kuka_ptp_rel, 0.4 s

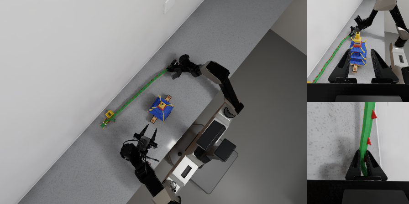R joints -2 128 -66 -32 24 -77, 526 -270 43, 70 42 -58, 69 -21 69, 15. L joints -11 88 -82 22 -62 29, 318 133 365, 26 -93 -26, -96 -27 1, 45. Camera 294 142 1303, 11 -12 -99, -75 -67 0

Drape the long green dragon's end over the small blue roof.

R: PTP_REL {A1 -11.19, A2 -2.24, A3 5.67, A4 -1.08, A5 8.40, A6 -5.46}
R: GRIP(0.0)
L: GRIP(45.2)
